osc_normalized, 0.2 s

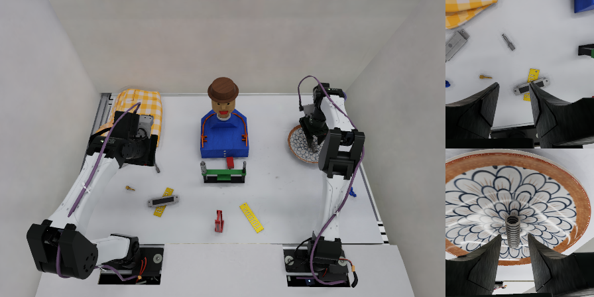R 451 -368 35, 3 -1 -100, 25 -97 2, 39. L 290 262 176, 53 -6 -85, -14 -99 -1, 47. Camera -139 -17 935, 53 2 -85, 1 -100 -2

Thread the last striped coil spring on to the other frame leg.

[0.001, -0.001, -0.016, -0.001, -0.008, 0.001, 0.16, 0.000, 0.000, 0.000, 0.000, 0.000, 0.000, 0.00]
